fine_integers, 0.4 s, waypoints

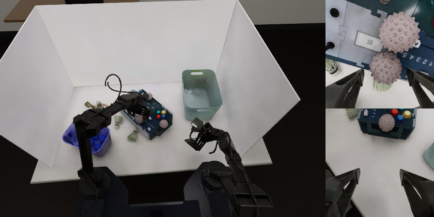R 198 -192 200, 39 51 -77, 79 -61 0, 70. L 370 89 122, 0 -1 -100, -48 -88 1, 70. Camera -186 -22 1054, 55 -3 -83, -6 -100 0
19779,-19163,20001,-24270,-11883,-8805,6957,37005,8949,12209,30388,-7753,14,6961

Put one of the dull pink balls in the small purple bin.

19795,-19126,20020,-24301,-11842,-8806,7004,36872,9040,10121,30428,-7774,-191,7040
